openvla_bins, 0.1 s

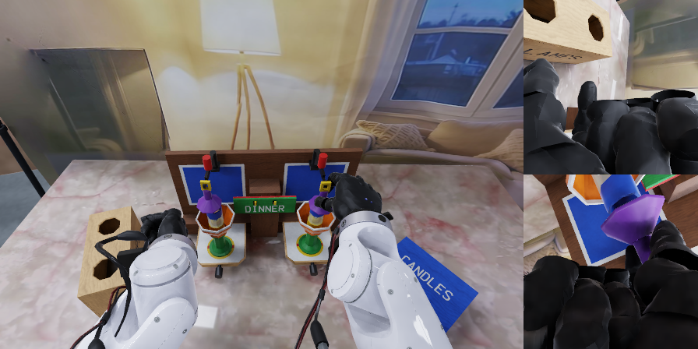R 126 38 595, -67 -11 74, -68 49 -55, 10, tips -8 -138 176, -8 -163 177, -18 -134 104, -4 -136 98, 14 -135 95. L -236 150 589, -59 57 57, 6 -68 73, 28, tips 9 134 195, 10 173 183, 1 131 108, 14 131 99, 30 132 94. Camera 723, 0 -71 -70

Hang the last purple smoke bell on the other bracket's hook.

128 126 130 128 128 128 0 128 128 128 128 128 128 128 128 128 128 128 128 128 128 128 128 128 128 128 128 128 81 128 128 128 128 128 128 128 128 128 128 128 128 128 128 128
